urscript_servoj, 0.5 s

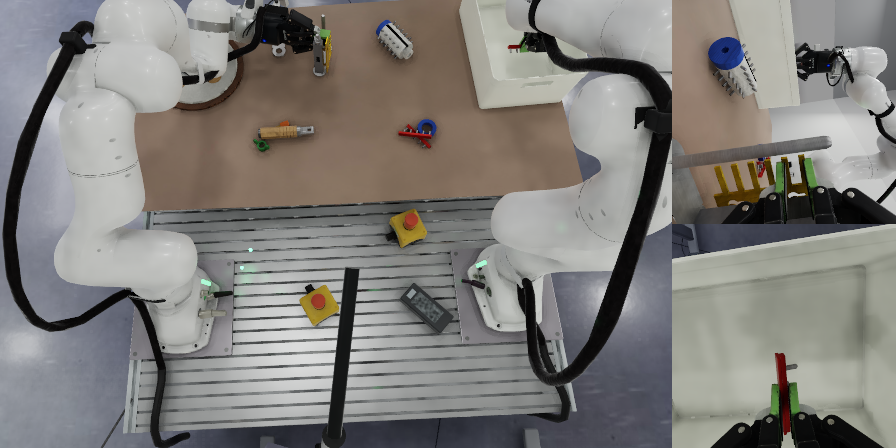R joints -19 -7 11 -136 2 138 84, 511 -483 107, 11 -3 -99, -99 2 -11, 10. L joints -5 41 -9 -95 -84 92 51, 568 11 101, -26 -97 0, 1 0 100, 21. Camera -219 21 1083, 29 -1 -96, -6 -100 -1
servoj([-0.3342, -0.1175, 0.1938, -2.3736, 0.0302, 2.4024, 1.4677]) # right
rq_move(226) # right
servoj([-0.0810, 0.7120, -0.1553, -1.6628, -1.4591, 1.6116, 0.8845]) # left
rq_move(193) # left

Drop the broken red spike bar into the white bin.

servoj([-0.3322, -0.0973, 0.1957, -2.3829, 0.0257, 2.4315, 1.4738]) # right
rq_move(190) # right
rq_move(254) # left
